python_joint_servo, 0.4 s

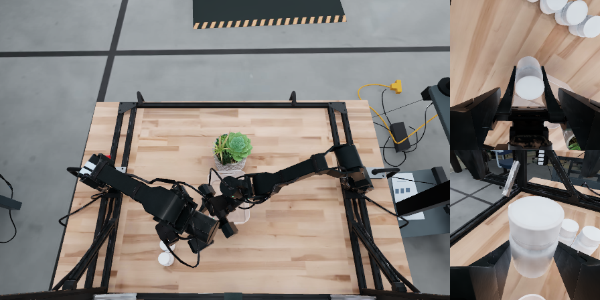R joints 10 123 80 15 -19 -8, -156 103 128, -47 78 -42, 86 51 -1, 42. L joints -25 115 116 -88 -6 122, -164 113 206, 9 -14 -99, 86 52 0, 61. Camera -317 17 1045, 42 1 -91, 0 -100 -1
right.servo_j([0.178, 2.146, 1.394, 0.262, -0.337, -0.145])
right.gripper.move(0.042)
left.servo_j([-0.443, 1.999, 2.021, -1.528, -0.098, 2.131])
left.gripper.move(0.061)

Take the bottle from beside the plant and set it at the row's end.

right.servo_j([0.179, 2.147, 1.394, 0.264, -0.338, -0.147])
right.gripper.move(0.029)
left.servo_j([-0.428, 1.975, 1.867, -1.390, -0.101, 2.147])
left.gripper.move(0.062)
